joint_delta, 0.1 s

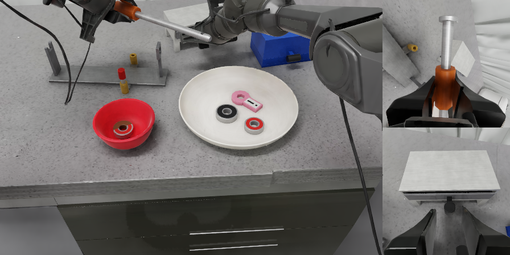R joints 20 122 -97 -7 20 9, 561 -91 50, 73 22 -65, 30 -95 0, 37. L joints -18 111 -106 -21 46 -62, 501 69 149, 56 -43 -70, 56 -42 71, 24. Camera -133 -34 480, 69 -1 -72, -4 -100 -2

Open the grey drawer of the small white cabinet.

R498515479501500506499 L500500500500500500476
